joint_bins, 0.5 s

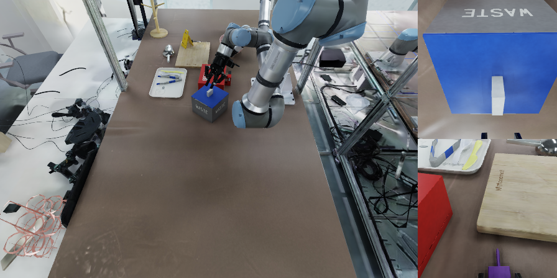R joints 6 -88 104 -52 50 76, 360 -276 17, 70 8 -71, 12 -99 0, 37. L joints -19 -136 -112 -40 -71 49, 406 184 205, 41 53 -74, -79 61 0, 29. Camera 377 1125 1005, 2 -58 -81, -100 -3 0

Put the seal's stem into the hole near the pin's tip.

128 128 128 127 128 128 0 128 128 128 128 128 128 87
